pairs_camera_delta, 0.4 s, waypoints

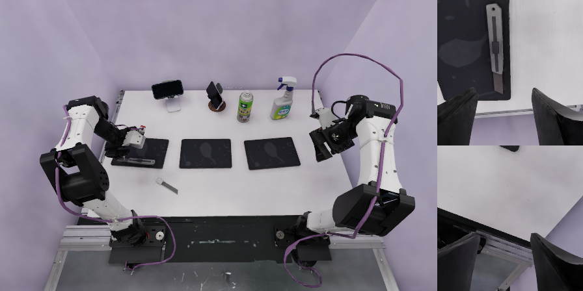R 380 30 737, -12 31 94, 89 -38 24, 59. L -367 23 824, 35 51 79, -9 86 -51, 60. Camera 857, 0 -52 -86

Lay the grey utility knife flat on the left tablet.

done
